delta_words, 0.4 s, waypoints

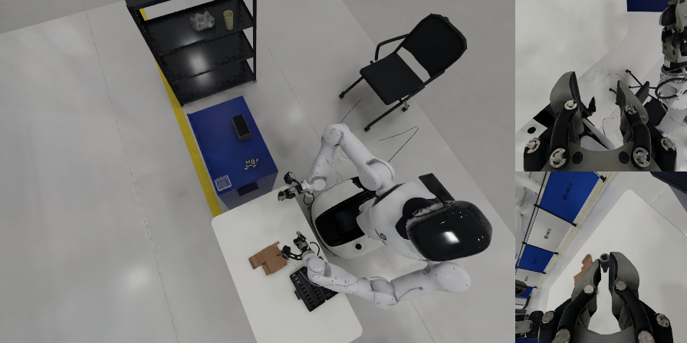R 140 1343 260, -91 22 -36, -8 76 65, 10. L 235 1332 36, -20 71 68, -5 -70 71, 42. Camera 1531, 0 95 30, 100 0 0

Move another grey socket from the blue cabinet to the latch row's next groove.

R right 39 down 1 near 43 tipaway 8 ccw 18 tipleft 9 close 10 L left 7 up 14 away 60 tipaway 11 ccw 11 tipright 5 open 2
